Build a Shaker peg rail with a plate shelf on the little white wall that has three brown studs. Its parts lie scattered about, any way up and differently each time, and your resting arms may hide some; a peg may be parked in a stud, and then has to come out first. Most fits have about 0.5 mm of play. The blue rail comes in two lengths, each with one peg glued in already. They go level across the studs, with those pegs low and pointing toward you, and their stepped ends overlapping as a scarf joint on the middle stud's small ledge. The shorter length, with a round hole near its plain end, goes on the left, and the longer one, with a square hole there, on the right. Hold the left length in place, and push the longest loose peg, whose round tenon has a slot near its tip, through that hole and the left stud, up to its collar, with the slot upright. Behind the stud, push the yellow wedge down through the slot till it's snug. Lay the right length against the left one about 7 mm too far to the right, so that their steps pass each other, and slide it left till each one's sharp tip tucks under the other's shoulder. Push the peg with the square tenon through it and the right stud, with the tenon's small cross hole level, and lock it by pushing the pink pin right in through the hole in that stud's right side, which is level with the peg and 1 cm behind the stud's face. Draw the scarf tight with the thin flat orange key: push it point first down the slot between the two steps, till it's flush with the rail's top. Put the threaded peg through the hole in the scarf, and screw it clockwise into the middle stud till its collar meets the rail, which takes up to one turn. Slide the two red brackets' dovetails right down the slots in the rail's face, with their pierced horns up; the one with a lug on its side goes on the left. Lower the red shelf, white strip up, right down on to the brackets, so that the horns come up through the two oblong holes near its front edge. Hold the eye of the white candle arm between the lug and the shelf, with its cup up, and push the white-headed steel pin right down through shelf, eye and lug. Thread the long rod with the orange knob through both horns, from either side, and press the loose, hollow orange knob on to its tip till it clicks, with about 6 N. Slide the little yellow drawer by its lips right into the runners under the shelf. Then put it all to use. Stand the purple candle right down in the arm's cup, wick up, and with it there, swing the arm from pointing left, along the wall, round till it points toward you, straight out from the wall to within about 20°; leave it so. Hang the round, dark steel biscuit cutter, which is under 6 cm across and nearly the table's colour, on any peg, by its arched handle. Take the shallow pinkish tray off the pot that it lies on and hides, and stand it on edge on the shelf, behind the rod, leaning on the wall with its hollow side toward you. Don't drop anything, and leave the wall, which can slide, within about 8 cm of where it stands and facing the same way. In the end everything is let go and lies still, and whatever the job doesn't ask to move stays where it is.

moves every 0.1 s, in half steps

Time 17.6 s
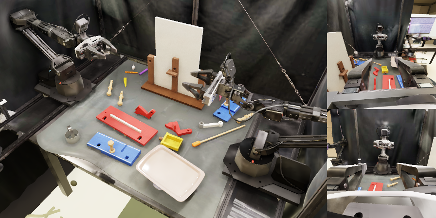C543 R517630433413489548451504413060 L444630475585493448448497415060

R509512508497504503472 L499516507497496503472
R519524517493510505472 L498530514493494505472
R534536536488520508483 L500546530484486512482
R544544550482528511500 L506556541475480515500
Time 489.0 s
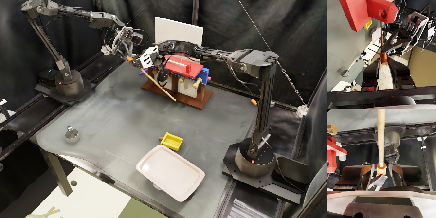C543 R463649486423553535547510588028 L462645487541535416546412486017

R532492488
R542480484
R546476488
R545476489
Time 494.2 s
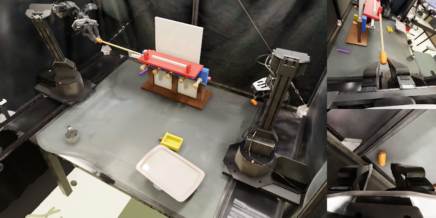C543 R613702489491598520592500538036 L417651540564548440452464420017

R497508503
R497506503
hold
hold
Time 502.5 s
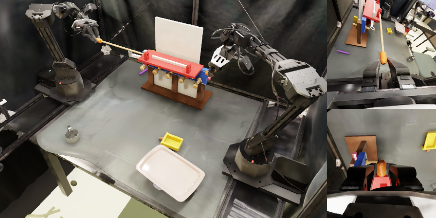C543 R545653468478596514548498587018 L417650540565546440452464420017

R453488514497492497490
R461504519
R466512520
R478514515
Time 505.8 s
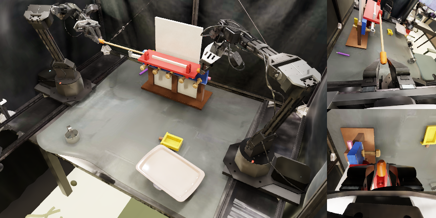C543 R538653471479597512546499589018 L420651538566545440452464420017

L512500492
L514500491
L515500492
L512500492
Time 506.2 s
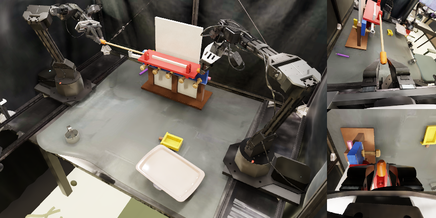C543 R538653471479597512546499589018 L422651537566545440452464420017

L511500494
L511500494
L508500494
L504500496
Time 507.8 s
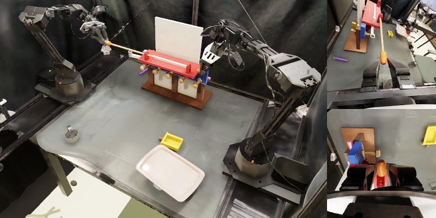C543 R538653471479597512546499589018 L429650533566546440452464420017

L514502491
L514502491
L515500489
L515500489
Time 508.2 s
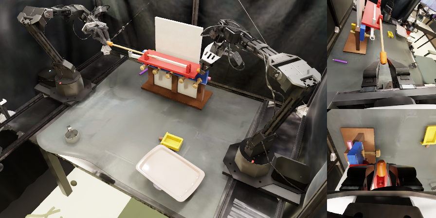C543 R538653471479597512546499589018 L432650532566546440452464420017

L515500492
L514500491
L515500492
L514502491
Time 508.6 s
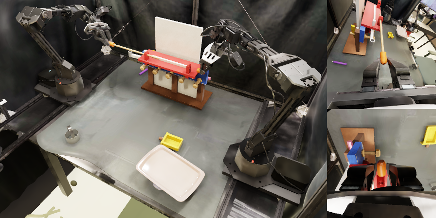C543 R538653471479597512546499589018 L434650530566546440452464420017

L515502489
L515502489
L515500489
L515500492
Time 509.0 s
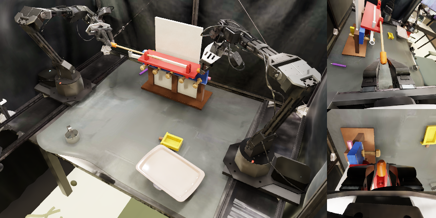C543 R538653471479597512546499589018 L437650529566546440452464420017

L515500492
L515502492
L514500491
L514502491
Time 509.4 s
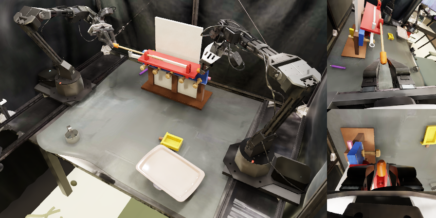C543 R538653471479597512546499589018 L440650527566546440452464420017

L514500491
L510502492
L511500494
L512500492
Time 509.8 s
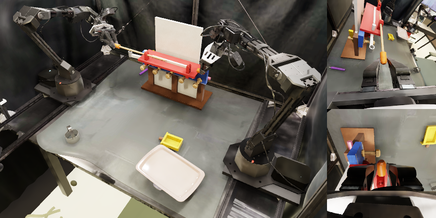C543 R538653471479597512546499589018 L442650526566546440452464420017

L512502492
L514502491
L514500491
L515500492
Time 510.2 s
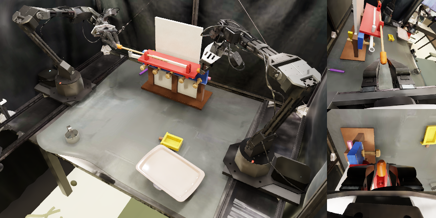C543 R538653471479597512546499589018 L444650525566546440452464420017

L515500492
L517500491
L515502492
L515502492
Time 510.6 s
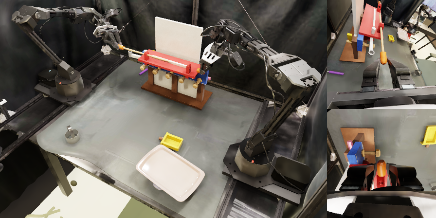C543 R538653471479597512546499589018 L447650523566546440452464420017

L515502492
L517502491
L517500491
L517500491
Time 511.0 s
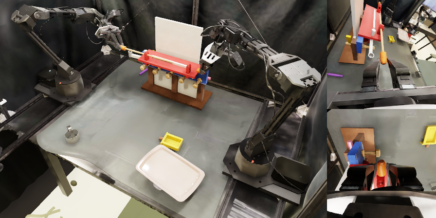C543 R538653471479597512546499589018 L449650522566546440453464420017

L515500492
L517500493
L518500492
L518498492
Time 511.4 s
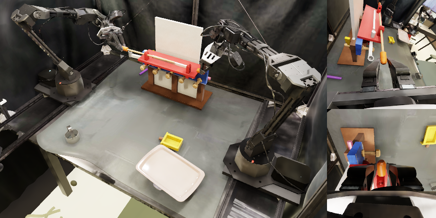C543 R538653471479597512546499589018 L451651520566545440453463420017

L518498492
L518498495
L518498495
L518498492
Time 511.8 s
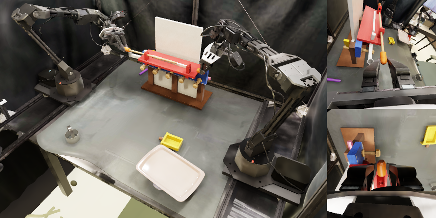C543 R538653471479597512546499589018 L454651519566545440453463420017

L519498493
L519496493
L518498492
L517498493
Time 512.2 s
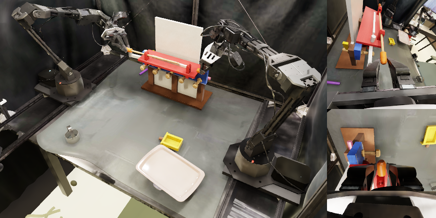C543 R538653471479597512546499589018 L457651517566545440453463420017

L517498493
L519498493
L519498493
L519498493
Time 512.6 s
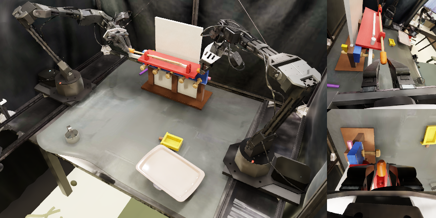C543 R538653471479597512546499589018 L459651516566545440453463420017

L512498495
L512498495
L515498495
L517498493
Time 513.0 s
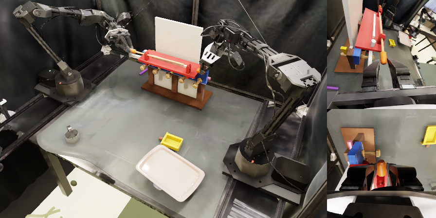C543 R538653471479597512546499589018 L461651515566545440453463420017

L512498495
L507498498
L506500500
L504498501
L504498501
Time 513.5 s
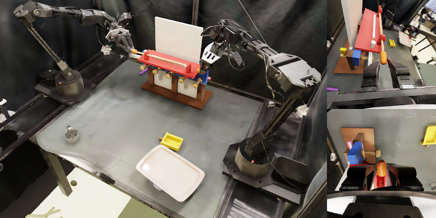C543 R538653471479597512546499589018 L462651514566545440453463420017

hold
hold
hold
hold
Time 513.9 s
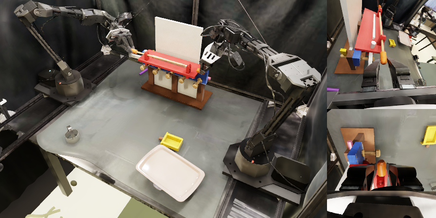C543 R538653471479597512546499589018 L462651514565546440452464420017

hold
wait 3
L503498500501500501490
L503498497502502504490
L503498497
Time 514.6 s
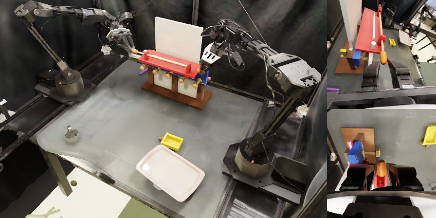C543 R538653471479597512546499589018 L463650514565547440452464420017

hold
hold
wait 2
L503500497
L504498496
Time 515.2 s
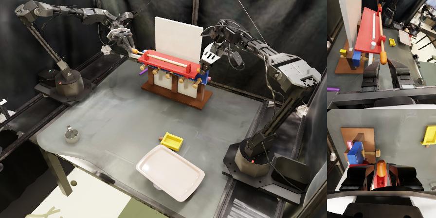C543 R538653471479597512546499589018 L463650514564548440452464420017

L504500496
L504500496
L504498496
L504500496
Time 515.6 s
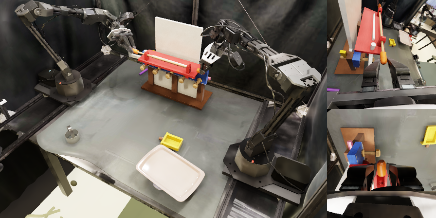C543 R538653471479597512546499589018 L464650514564548440452464420017

L506500497
L505500494
L504500496
L504500496
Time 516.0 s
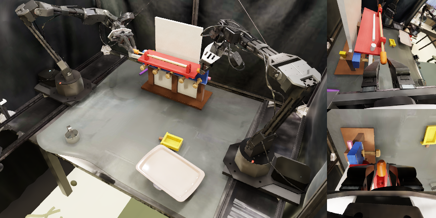C543 R538653471479597512546499589018 L465650513564548440452464420017

L504500496
L504500496
L505498494
L505500494
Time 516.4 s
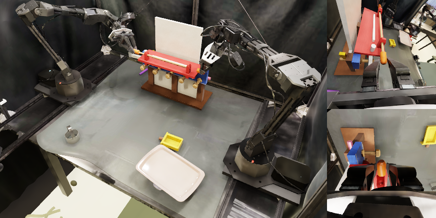C543 R538653471479597512546499589018 L465650513564548440452464420017

L507500495
L508500494
L510498492
L512500489
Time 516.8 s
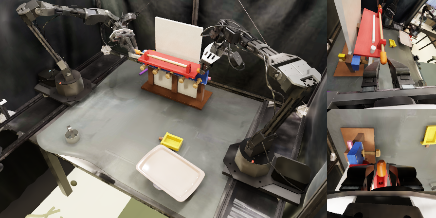C543 R538653471479597512546499589018 L467650512564548440452464420017

L510500492
L511500491
L512500492
L510500492
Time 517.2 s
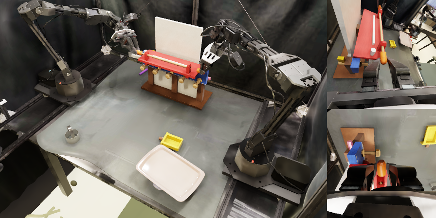C543 R538653471479597512546499589018 L469650511564548440452464420017

L510500492
L512500492
L511498491
L511498491
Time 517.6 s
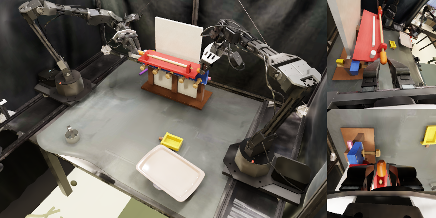C543 R538653471479597512546499589018 L470650510564548440452464420017

L512498492
L510500492
L508498494
L505498494
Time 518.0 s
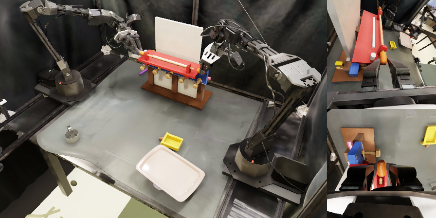C543 R538653471479597512546499589018 L472650509564548440452464420017

L504500496
L503500497
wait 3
R497498503
R493500505
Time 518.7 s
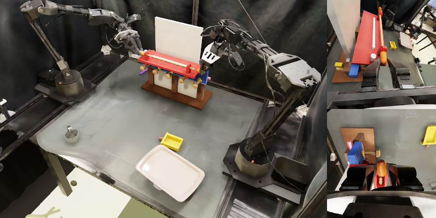C543 R538653471479597512546499589018 L473650509564548440452464420018

R490498508
R489498506
R488496508
R488498508500502500490
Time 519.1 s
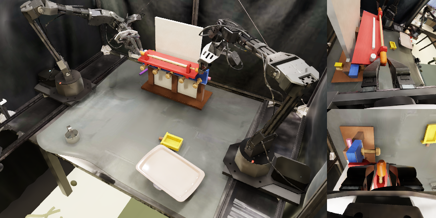C543 R536653472479597512546500589018 L473650509564548440452464420018

R490498508
R493496505
R496498504
R494496503
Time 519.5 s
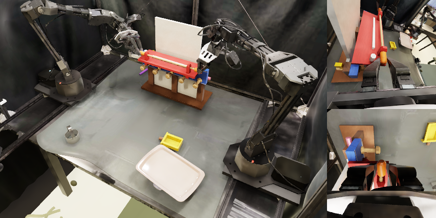C543 R535653473479597511547500588018 L473650509564548440452464420018

R493498505
R493496505
R494498503
R494498503
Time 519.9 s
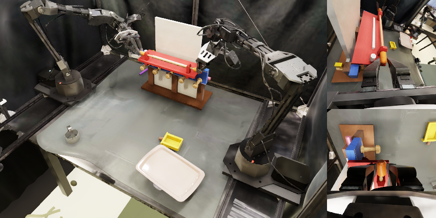C543 R535653473479597511547500588018 L473650509564548440452464420018

R493498505
R492496506
R492496506
R492496506
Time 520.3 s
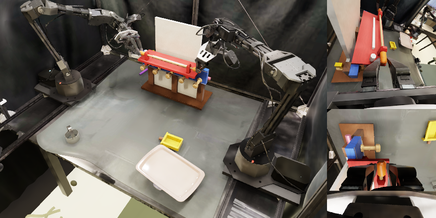C543 R534653474479597511547500588018 L473650509564548440452464420018

R493498505
R494498503
R492498503
R490498505
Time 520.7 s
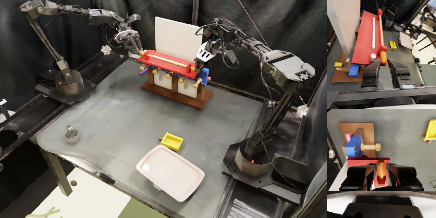C543 R533653474479597511547500588018 L473650509564548440452464420018

R492498503
R496498502
R497498500
R497498500
R497498500
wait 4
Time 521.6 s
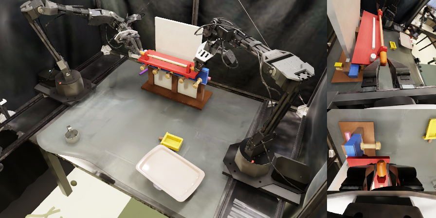C543 R533653475479597512547499588018 L473650509564548440452464420018

hold
R497498500499500499490
R496498502 L501500499
R493498502 L500498497
R492498500 L501498499
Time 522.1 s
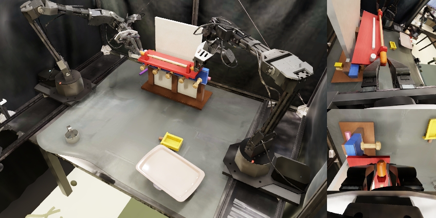C543 R532653475480597511547499588018 L473650509564548440452464420018

R490496502501498501490 L501498496
R489494501 L501498496499502499490
R489496501 L503496494
R486496501502496504490 L503496494
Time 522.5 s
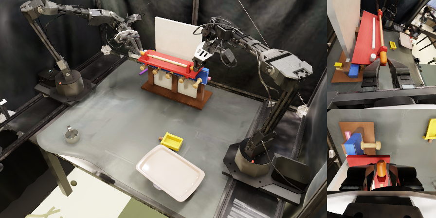C543 R532653475480597511547499588018 L473650509564548440452464420018

R483494501 L504496493
R482492500 L502494491
R483494498 L504494493
R484494499 L504494493
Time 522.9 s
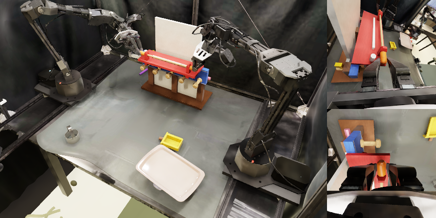C543 R531653476479597512547499588018 L473650509564548440452464420018

R486494498 L503494494
R486494498 L503494494
R490496499 L501496496
R494496500501500501490 L501498499
R497498500 L500498500
R499500501500500500490 L499500501500500500490
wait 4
R501500501 L500500503
R504500501500500497490 L500502503
R507502501 L499502504
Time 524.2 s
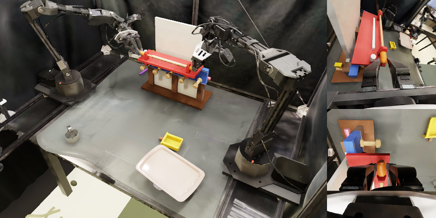C543 R531653476480597511547500589018 L473650509564548440452464420018

R507502501 L499502504
R508502500 L499502504
R508502500 L499502504
R508502500 L499502504
R508502500 L499502504
R508502500
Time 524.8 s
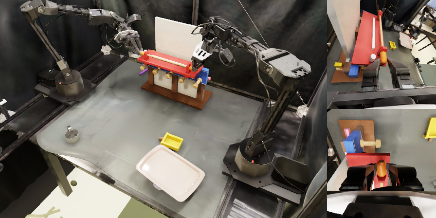C543 R531653476480597511546499589018 L472650509564547439452464420017

R508502500
R507502501
R506502500
R506502500
R506500500
R506500500
R504500501
R504500501
R504500501
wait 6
R500500500500500500514 L500502500500500500514
R497500500500500500512 L500500500500500500512
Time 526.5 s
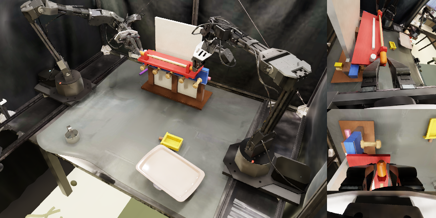C543 R532653476481598511547499588023 L472650509564547439451464421023

R497500500500500500510 L501500499500500500510
R487498496
R483492495 L497498506
R481484497 L492494512
